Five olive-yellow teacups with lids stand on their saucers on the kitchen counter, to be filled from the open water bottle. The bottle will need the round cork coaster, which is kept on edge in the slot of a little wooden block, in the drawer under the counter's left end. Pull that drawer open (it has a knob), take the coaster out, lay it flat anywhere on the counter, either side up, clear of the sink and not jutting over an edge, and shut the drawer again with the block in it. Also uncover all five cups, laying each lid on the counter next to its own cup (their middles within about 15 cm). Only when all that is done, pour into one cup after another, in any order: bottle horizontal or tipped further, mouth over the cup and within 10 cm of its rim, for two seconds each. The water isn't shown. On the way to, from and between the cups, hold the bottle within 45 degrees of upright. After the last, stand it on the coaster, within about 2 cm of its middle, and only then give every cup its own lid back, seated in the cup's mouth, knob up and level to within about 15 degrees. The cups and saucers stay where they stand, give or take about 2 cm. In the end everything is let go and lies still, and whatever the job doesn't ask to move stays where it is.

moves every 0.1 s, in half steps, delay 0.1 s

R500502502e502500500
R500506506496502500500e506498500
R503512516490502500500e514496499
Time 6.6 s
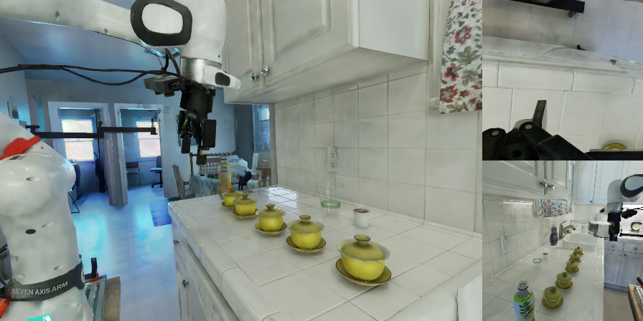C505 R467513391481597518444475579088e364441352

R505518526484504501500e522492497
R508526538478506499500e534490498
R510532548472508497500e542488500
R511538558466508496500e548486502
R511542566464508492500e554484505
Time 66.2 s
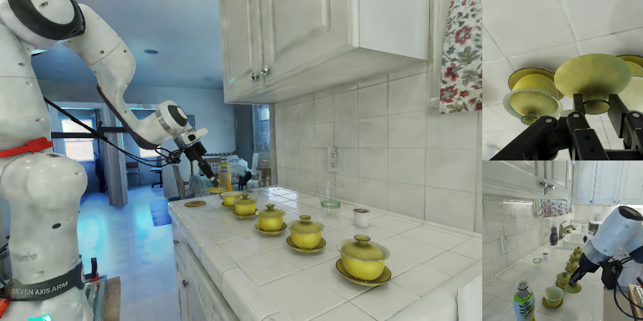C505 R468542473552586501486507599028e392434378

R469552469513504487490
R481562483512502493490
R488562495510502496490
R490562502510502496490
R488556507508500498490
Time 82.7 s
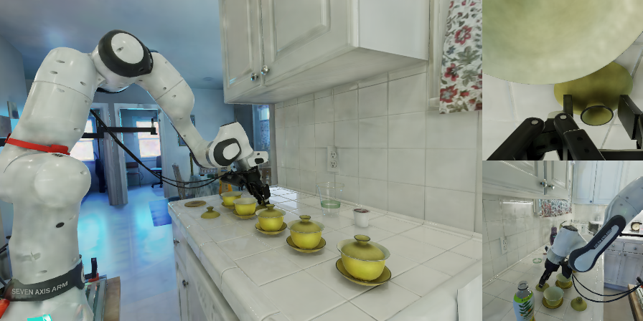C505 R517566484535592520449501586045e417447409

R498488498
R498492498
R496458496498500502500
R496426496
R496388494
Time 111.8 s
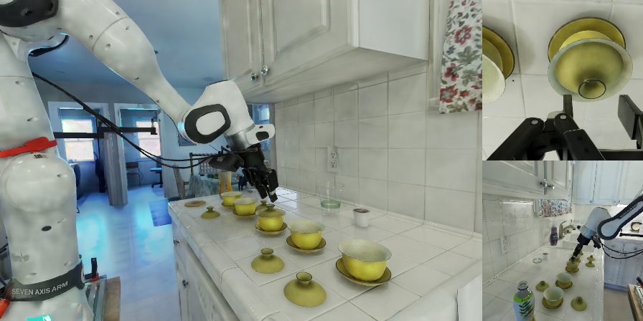C505 R516545423535591520450500586045e398434369

hold
hold
hold
hold
hold
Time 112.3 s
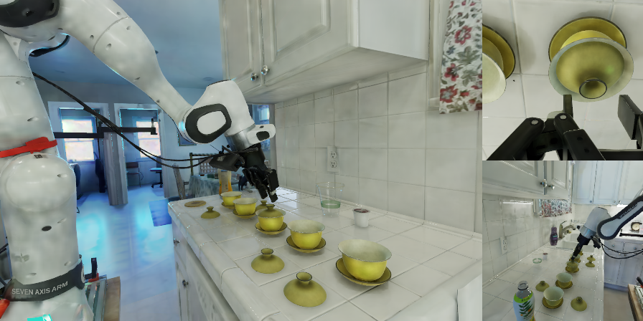C505 R516545423535592520450501586045e398434369

hold
R504518504
R508538506
R508546506
R510546506
R510532504
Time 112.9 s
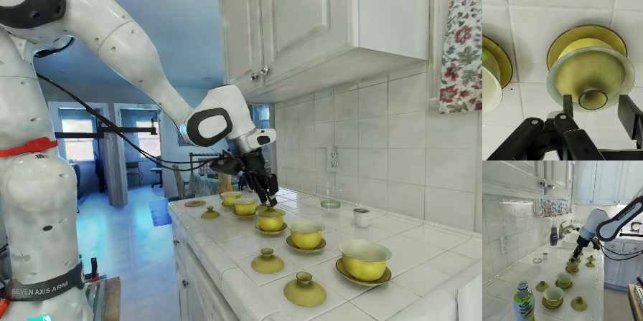C505 R515550423533593519450500587045e400434371

R510518502
R508504500504496496500
R506498500504496496500
R506496500504496494460
R504496500504496494460
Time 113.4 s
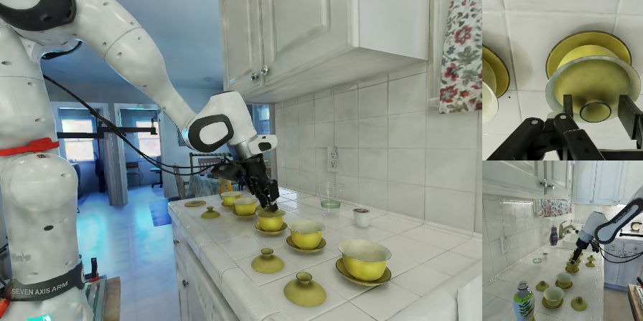C505 R516552423532593518451500587042e403434373

R504496502504496496460
R504496500504496496467
R504496500504496496472
R504496500502498496472
R500498500502498496472
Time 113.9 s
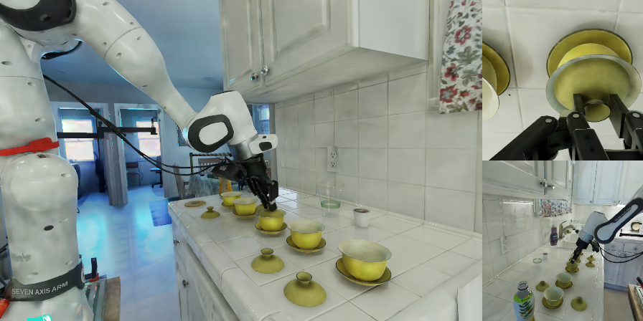C505 R516551423533592519450500586028e403434373

hold
R494504500
R494504500
R494502500
R496468500
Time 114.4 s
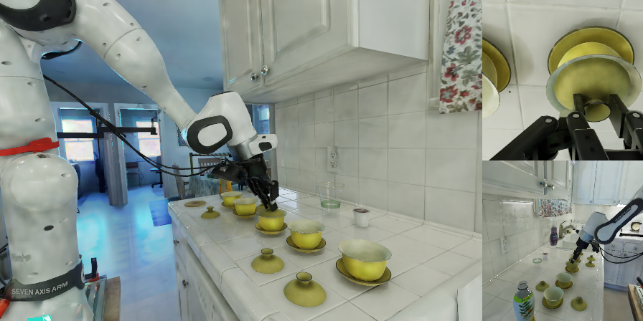C505 R516552423534592520449500586028e402434372

R498436502
R511420526
R522414547
R537434564
R545458572496506504490
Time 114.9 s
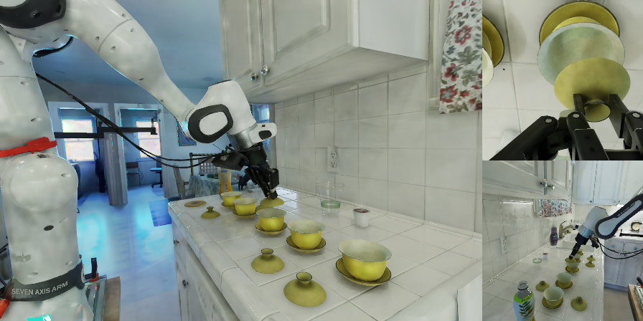C505 R519540429536590523447499585028e400434371

R552480576494506504490
R556494581492506506490
R560502587494506506490
R562502587494506506490
R549534566494506506490
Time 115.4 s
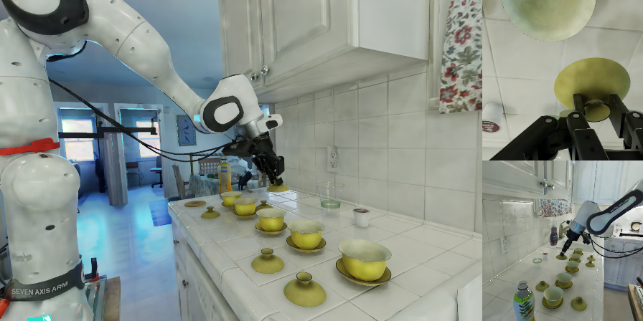C505 R526536443536590523447500585028e406435379

R536566542494508506490
R525586525496508506490
R523594515496506504490
R521590511
R516580507
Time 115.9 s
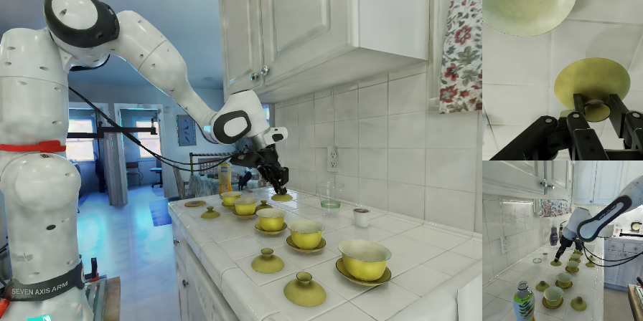C505 R529549448534592521449500586028e413438389

R514568505
R512546503
R512538501
R510532500
R510530500
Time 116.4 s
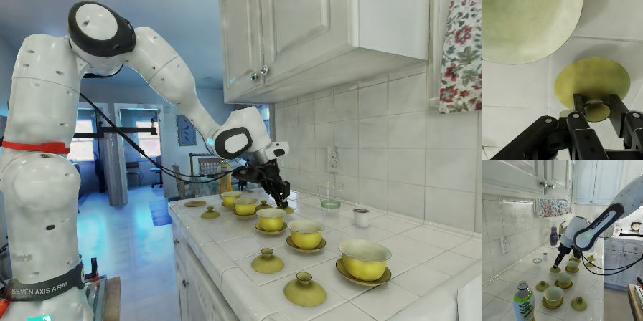C505 R529558449534592520449500586028e417441394

R508530500
R508524500
R506524502
R506524502
R506526502
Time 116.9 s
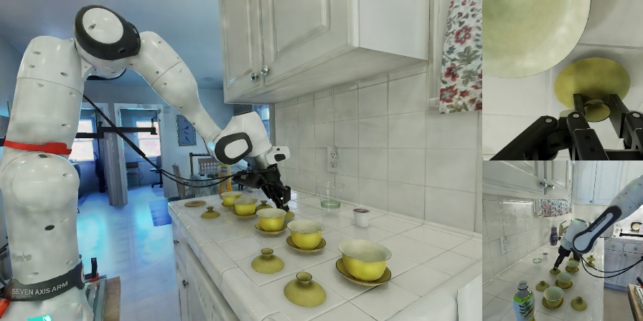C505 R530562449535592520449501586028e419442396

R506524500
R506520500
R506514500
R506510500
R506508502
